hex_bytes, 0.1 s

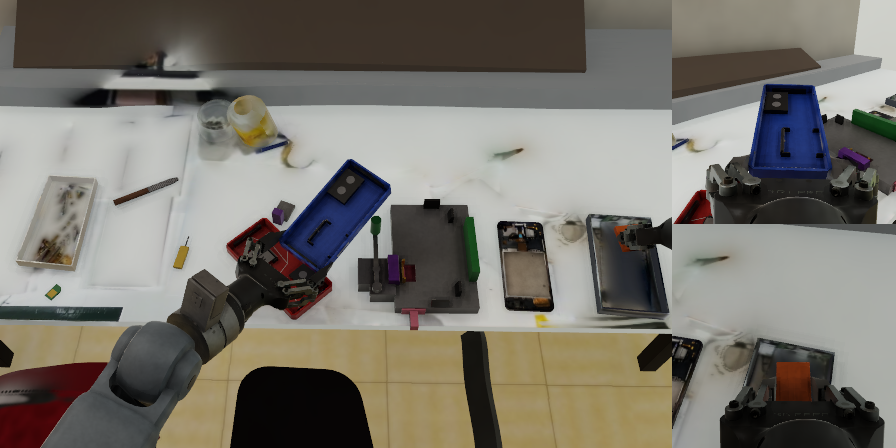R 470 926 575, -6 87 50, 99 0 12, 37. L -40 872 521, 58 34 74, 77 4 -63, 84. Camera 965, 0 84 54, 100 0 0

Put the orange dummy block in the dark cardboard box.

7EF7FE831800800800FFF800800800800800800953
